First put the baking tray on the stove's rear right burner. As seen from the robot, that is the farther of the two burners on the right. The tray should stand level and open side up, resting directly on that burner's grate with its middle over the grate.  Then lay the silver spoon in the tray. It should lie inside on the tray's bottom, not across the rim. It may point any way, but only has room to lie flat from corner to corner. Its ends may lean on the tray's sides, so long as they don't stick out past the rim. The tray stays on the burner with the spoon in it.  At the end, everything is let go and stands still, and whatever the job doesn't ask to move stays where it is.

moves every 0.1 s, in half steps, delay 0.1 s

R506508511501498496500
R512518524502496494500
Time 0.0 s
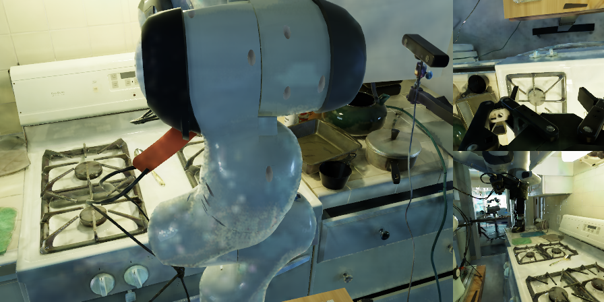C532 R504624470520598495404519479092e507541356

R524538553507492488500
R539556576511488483500
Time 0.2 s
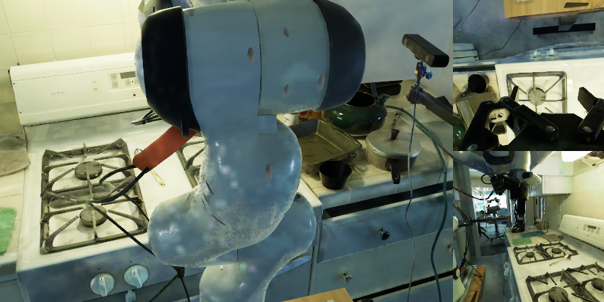C532 R504625472521598496405520478092e507541357

R554580603514484475490
R563594619514482471490
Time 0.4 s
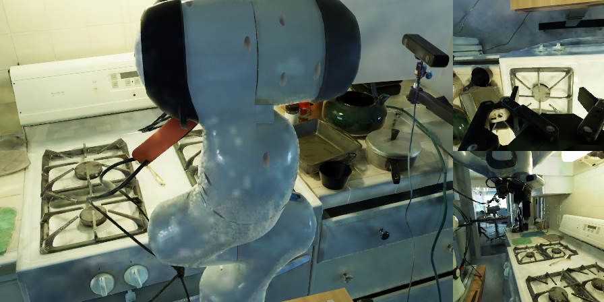C532 R507628478526597500406525475091e506540360

R567606631515482467484
R566610640517482468492
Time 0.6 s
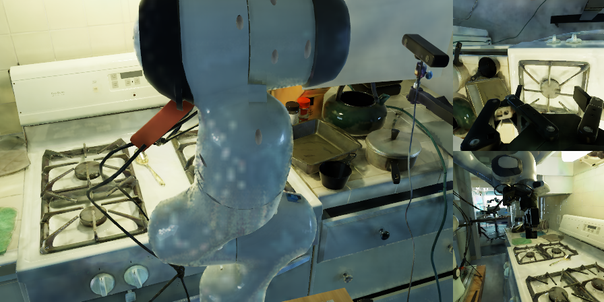C532 R512635486533594506410533472081e505538368

R562612643517480468486
R561610646517480468492
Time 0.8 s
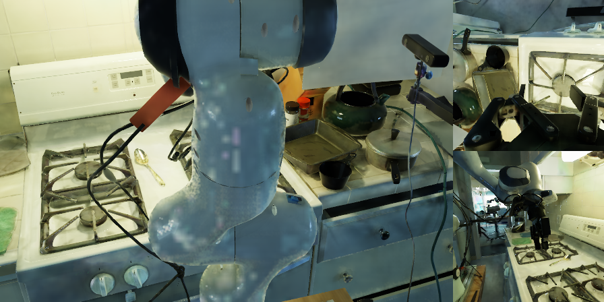C532 R518643495540591512415542468072e503537378

R563604647519480469486
R563602647518482471491
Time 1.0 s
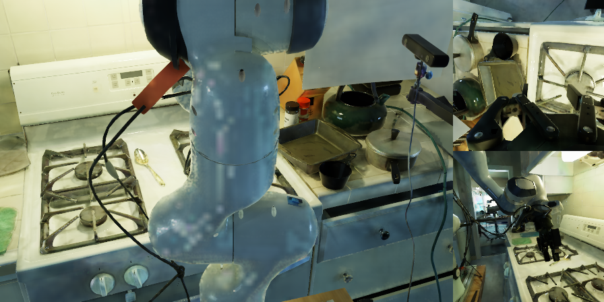C532 R523651504547586519421551465063e503537389

R559596635517484474486
R557590623515484478491
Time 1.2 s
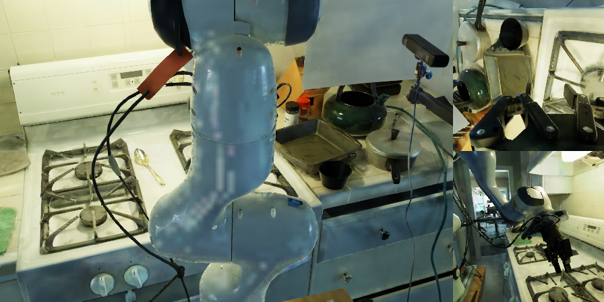C532 R528659513553581525428559464055e503539401

R552578604514486482493
R547566587515490484500
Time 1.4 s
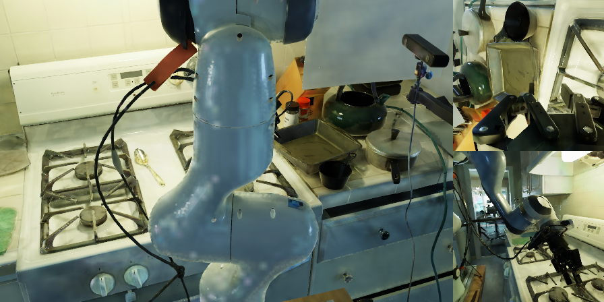C532 R532666521557577529433564462047e505542411

R538548567513492490500
R531534553510494491500
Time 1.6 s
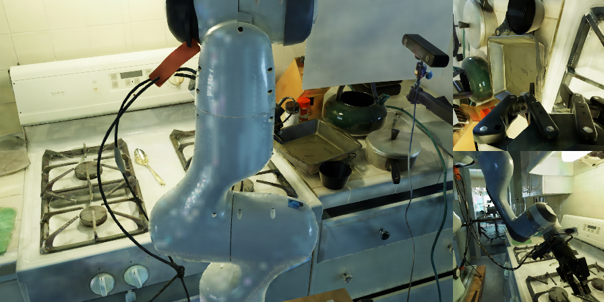C532 R536671525559574533437568462046e505545418

R520516538508496497500
R511502528507498498500
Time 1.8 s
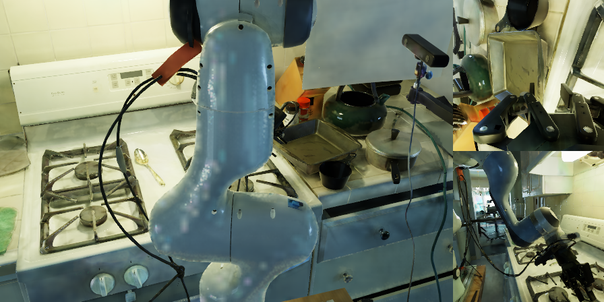C532 R538675528560572534439569462046e506547422

R505496521506498500500
R503492519
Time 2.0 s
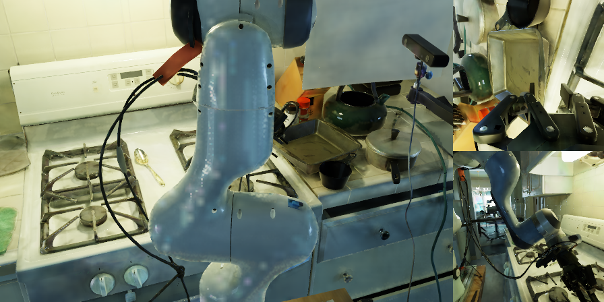C532 R538675529561571535439570462046e506548424

R502494516
R503494514
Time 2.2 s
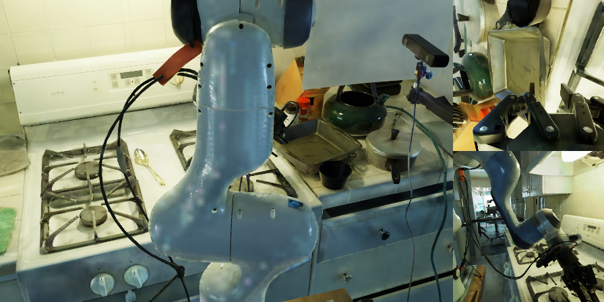C532 R538675530561571535440570462046e506548424

R505496510
R503498508
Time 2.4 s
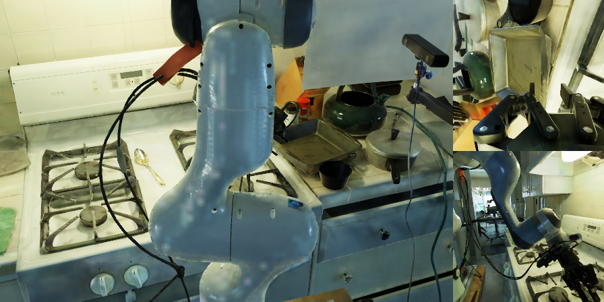C532 R538674530560571536440571463046e506548424

R500500504
R499502502
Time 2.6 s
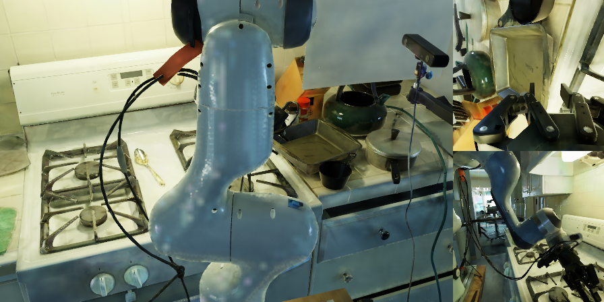C532 R539674531560571537440571463046e506548424

hold
hold
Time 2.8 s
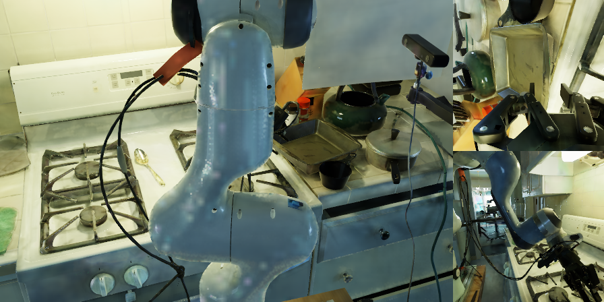C532 R539674531560571537439571463046e506548424

hold
hold
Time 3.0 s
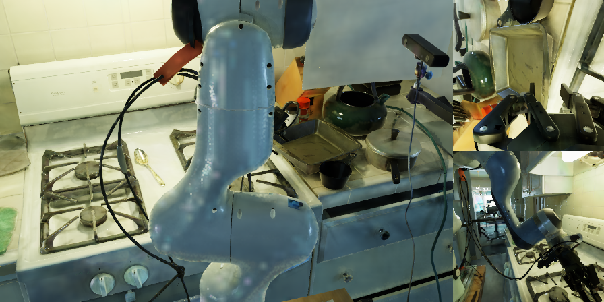C532 R539675531560571537439571463046e506548424

hold
R506510507
R512520513
R525538523
R537554532500498500500
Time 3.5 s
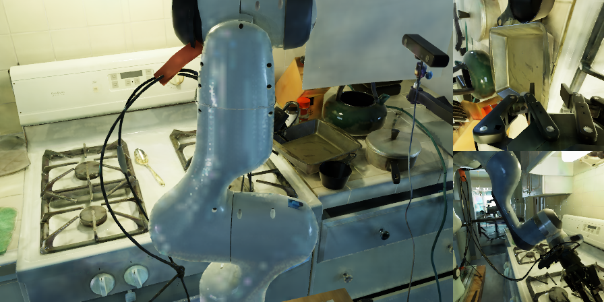C532 R539676532560570537440571463046e507549425

R541556533
R539554532
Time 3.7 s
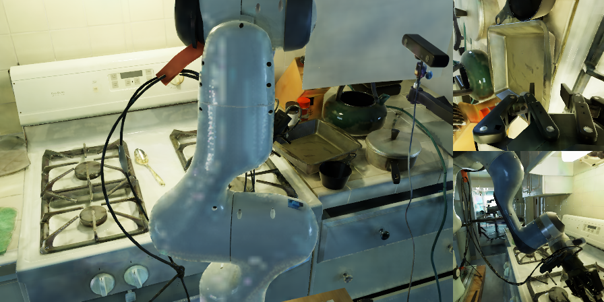C532 R542679534560570538440571463046e507551428

R528540526
R520528521
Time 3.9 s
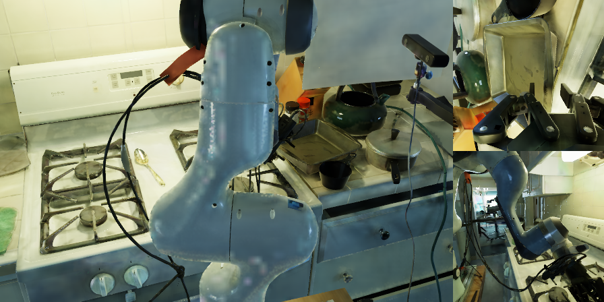C532 R545683535560571538440571463046e508554432

R509514514
R505504510
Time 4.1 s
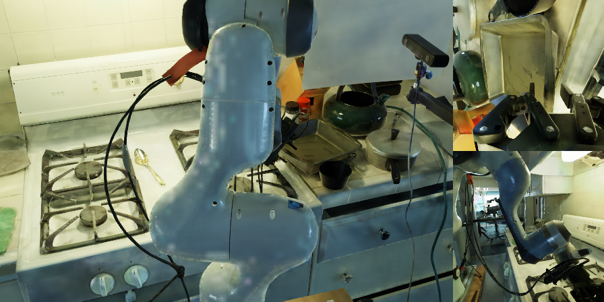C532 R546685537560571537440571463046e509555434

R502500505
hold
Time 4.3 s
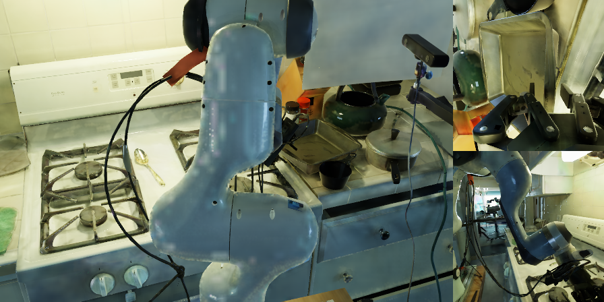C532 R547686537560571538440571463046e509556435

hold
hold
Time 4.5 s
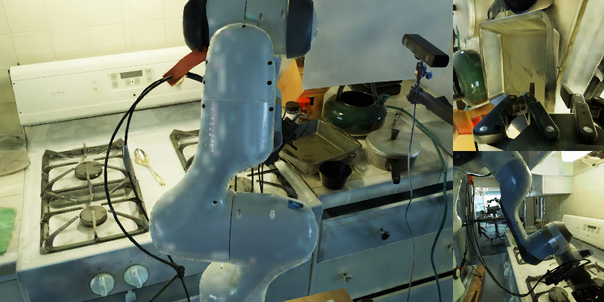C532 R547686538560570538440571463046e509556435

R502498501500500500460
R500498500500500500460
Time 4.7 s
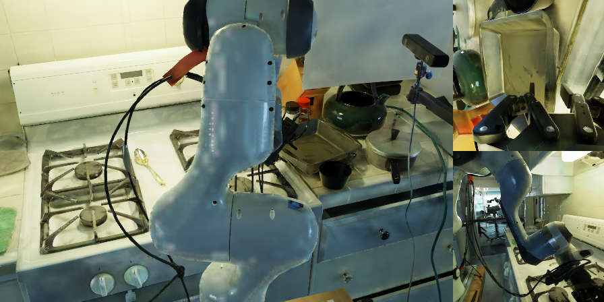C532 R547686538560570538440571463044e509556435

R500498500500500500460
R500500500500500500468
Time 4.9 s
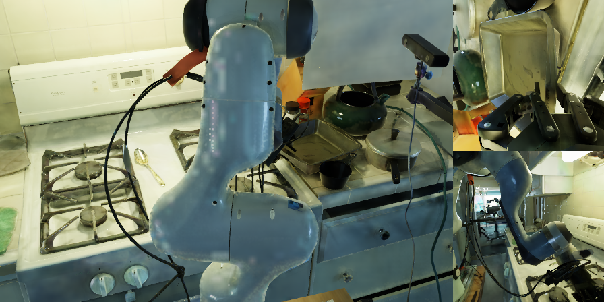C532 R547686538560570538440571463027e509556435

R500500500500500500478
R501498498500500500483
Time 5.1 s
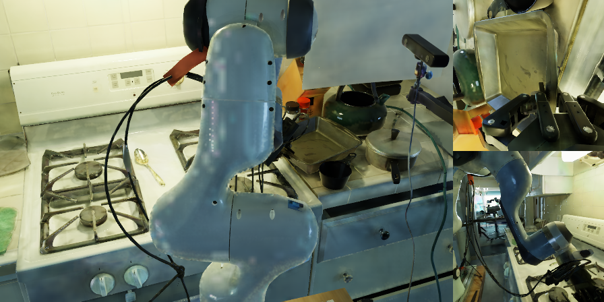C532 R547686538560571538440571463018e509556435

R501498498500500500483
R501498498500500500483
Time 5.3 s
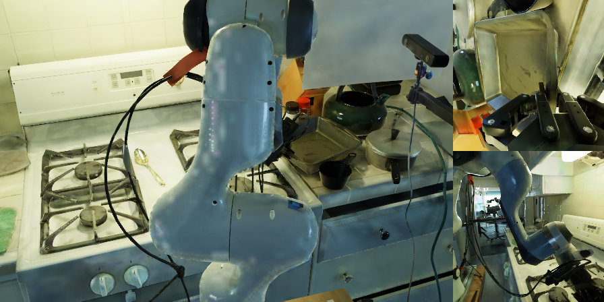C532 R547686538560571538440571463018e509556435

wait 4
R504490491
R507484483
R504466474
R504448463
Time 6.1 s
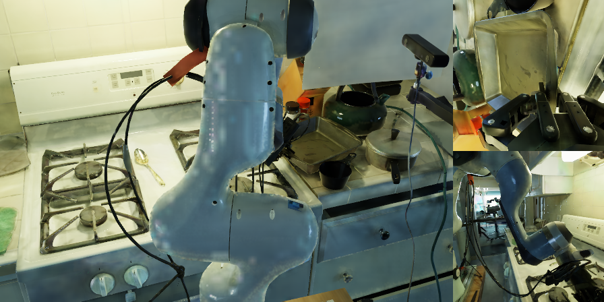C532 R547686538559571538440571463018e510556434

R495426457
R490408455
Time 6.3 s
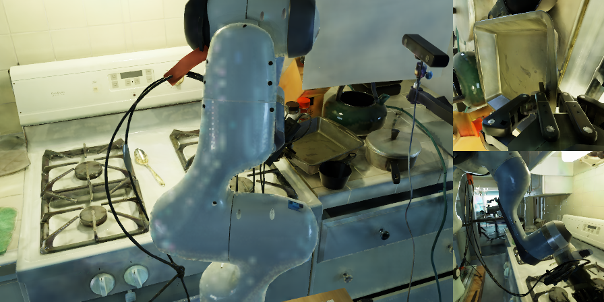C532 R548684536559571538439570463018e510555433

R486408458
R486418458
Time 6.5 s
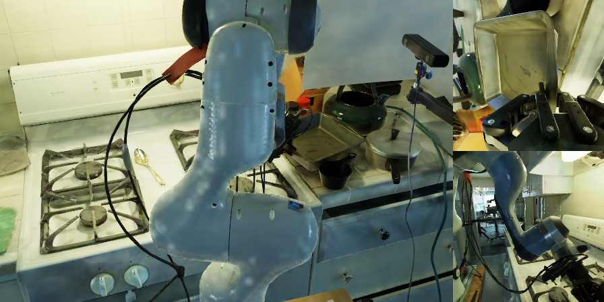C532 R547679535559571539439571464018e509552429

R488442465
R489462472
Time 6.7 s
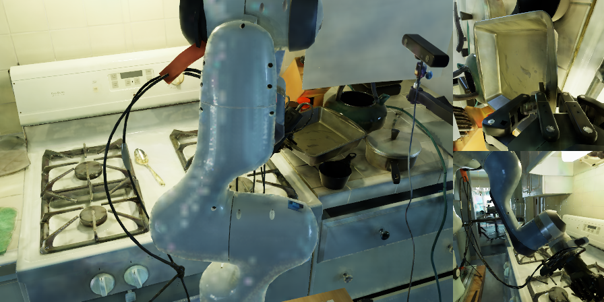C532 R547674533559570539439571464018e509549425

R492476477
R492482482494500498490
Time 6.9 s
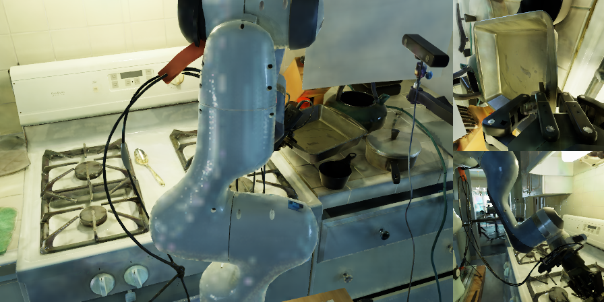C532 R547673532559570539439571464018e509548423

R492484486
R494482489
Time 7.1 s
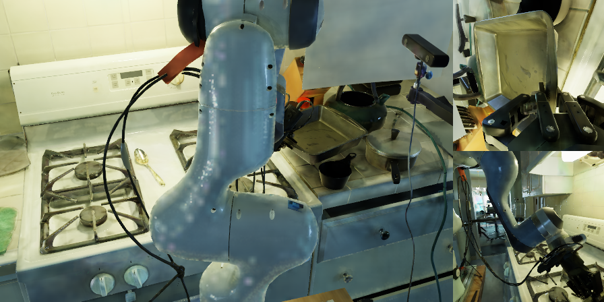C532 R547673531559571539439571464018e509548423

R493482491
R495484491
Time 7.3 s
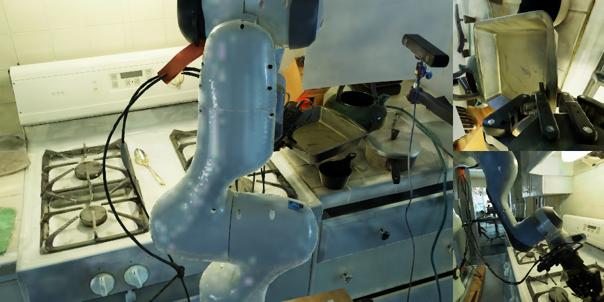C532 R546672531559571538439570463018e509547422

R498490493
R500496496
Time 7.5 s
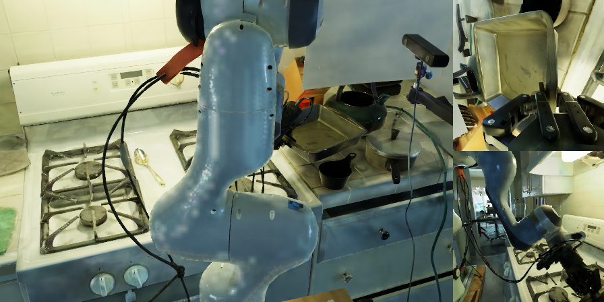C532 R546671530559571538440570462018e508547421

hold
hold
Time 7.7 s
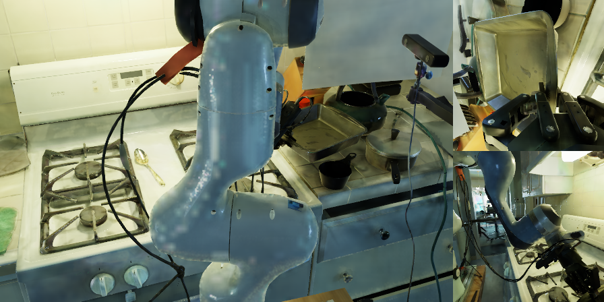C532 R546670530560571538440571462018e508546420

R501502503
R500502504
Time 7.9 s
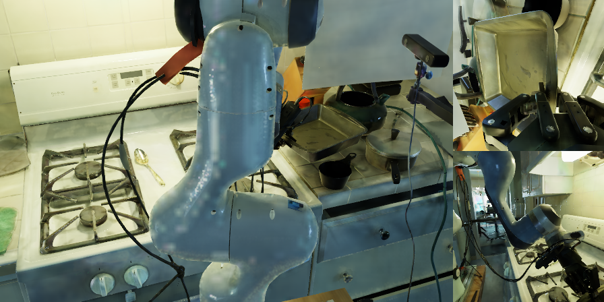C532 R546670529560571538440571462018e508546420

R500502504
R500502504
R500502504
R500502504
R502502505
R502502505
R502502505
R491502496
R481502488499502502490
R455502474500506504490
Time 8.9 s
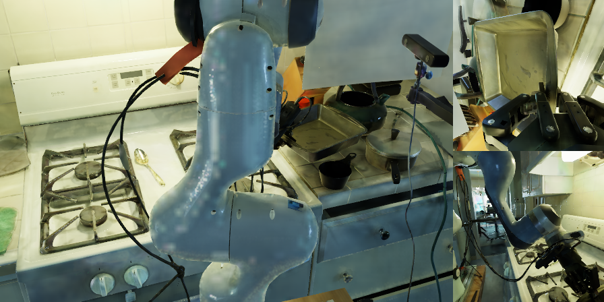C532 R545670529560571538440571462018e508546420

R434502459500508506490
R405500452499508508490
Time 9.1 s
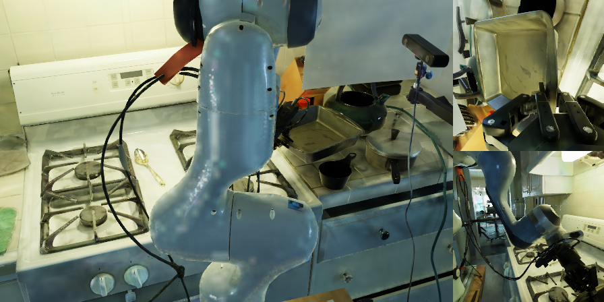C532 R542671529559572537439570463018e507546420

R387494449501510509490
R371490467502512507490
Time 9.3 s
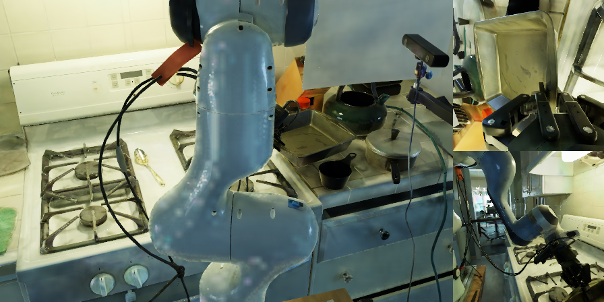C532 R535672526558573535436568463018e506546419

R362488485502512505490
R356490523504512501490
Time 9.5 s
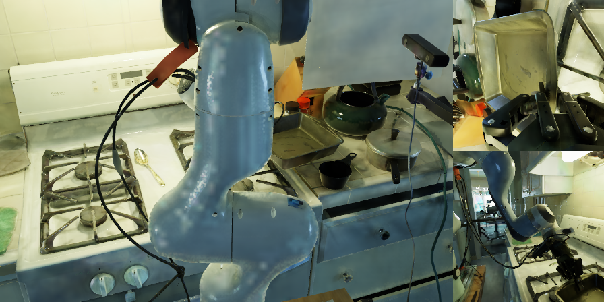C532 R525672524558575533434566464018e503545418

R355494557504514500490
R359498591504514500490
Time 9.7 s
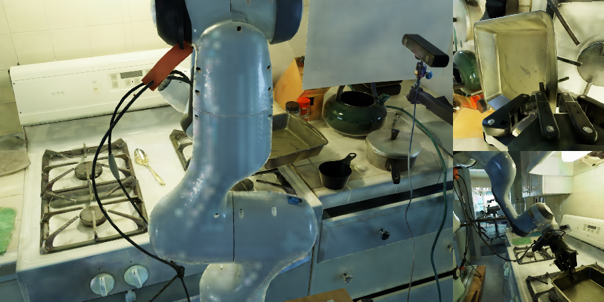C532 R513671524558575531433566466018e500545419

R361510613504516501490
R372520619502514501490
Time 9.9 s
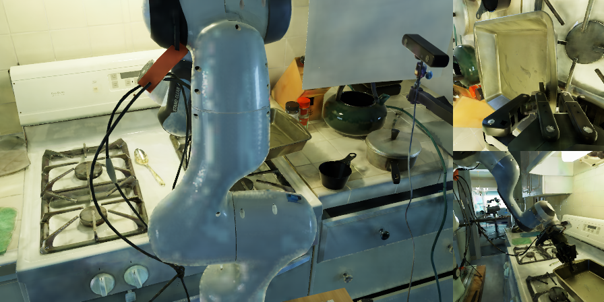C532 R502669529559575530432566468018e496547422

R382524619502514501490
R393526613501512498490
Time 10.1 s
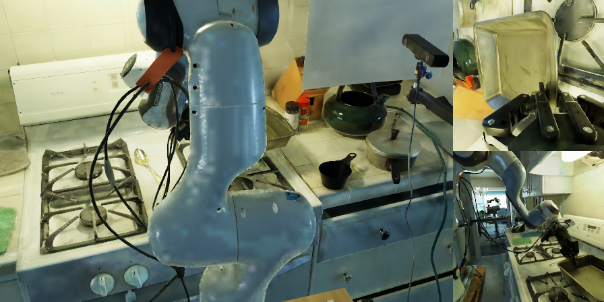C532 R491669536559575528431566471018e493552428

R402522608501512498490
R413524597501510498490
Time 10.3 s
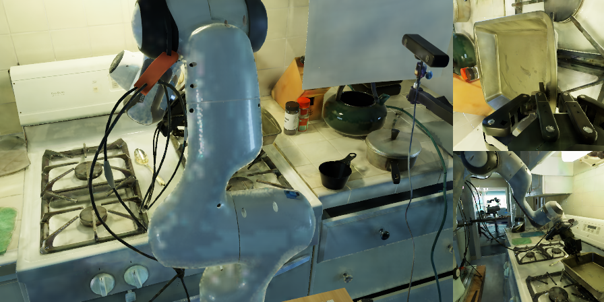C532 R483670543560575527430566473018e489557434

R422526590501508498490
R440540575501506498490
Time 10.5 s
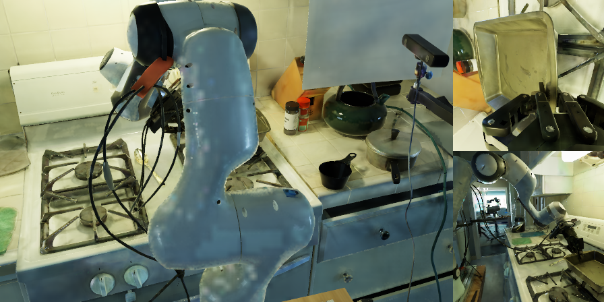C532 R476671548561575525429566475018e485563439

R456552562
R475556546
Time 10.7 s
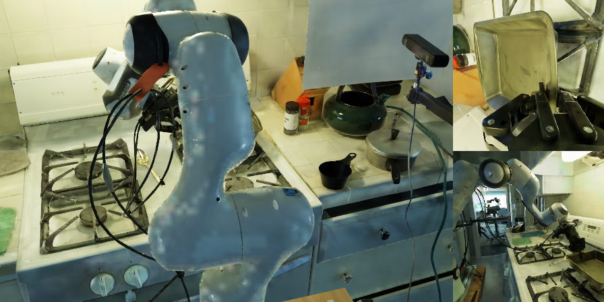C532 R471674553561576525428565476018e483568443

R488554536
R498540527
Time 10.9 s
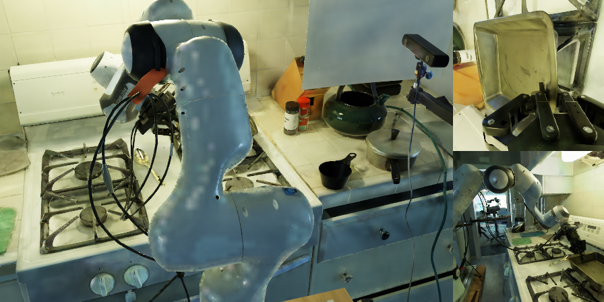C532 R468678555561576524428565475018e481572446

R504526523
R505512521
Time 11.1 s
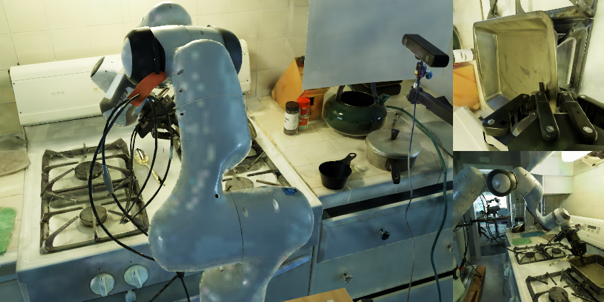C532 R468681555561576523428565475018e480575448

R503512519
R504512517
